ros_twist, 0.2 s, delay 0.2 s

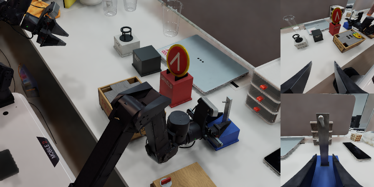R 539 -258 82, 99 -10 1, -10 -99 0, 39. L 247 268 200, 73 -43 -53, -51 -86 1, 59. Camera -118 -784 890, 41 63 -66, 84 -55 0

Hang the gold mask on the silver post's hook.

right_twist: {linear: {x: -0.148, y: 0.044, z: 0.019}, angular: {x: 0.10, y: 0.59, z: 0.19}}
right_gripper: {position: 0.040}
left_twist: {linear: {x: 0.000, y: 0.000, z: 0.000}, angular: {x: 0.00, y: 0.00, z: 0.00}}
left_gripper: {position: 0.060}
